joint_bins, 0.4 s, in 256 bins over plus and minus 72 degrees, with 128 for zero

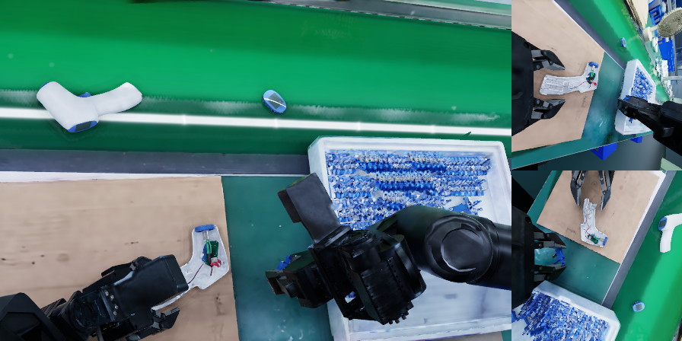R joints -49 -53 80 -128 -126 42 -74, 268 -119 94, 18 9 -98, 46 -89 0, 35. L joints 13 42 -34 -132 3 45 -30, 259 52 32, 24 -67 -70, -94 -34 1, 61. Camera 163 196 856, 30 -33 -89, -10 -94 32

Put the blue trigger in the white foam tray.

125 92 122 117 136 144 157 0 106 137 123 116 125 152 111 168
